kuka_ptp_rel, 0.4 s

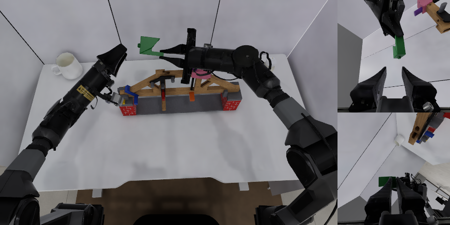R joints 27 107 -96 76 45 56, 409 46 361, 32 92 -24, -78 11 -61, 9. L joints -3 79 -49 49 -54 72, 388 161 394, 75 -63 20, 41 20 -89, 38. Camera -5 23 834, 44 2 -90, 1 -100 -2

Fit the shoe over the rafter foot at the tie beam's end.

R: PTP_REL {A1 -3.09, A2 -4.36, A3 3.66, A4 -11.53, A5 1.20, A6 -6.04}
R: GRIP(0.0)
L: PTP_REL {A1 -2.72, A2 -0.81, A3 -1.26, A4 -0.86, A5 6.45, A6 -6.84}
L: GRIP(39.0)
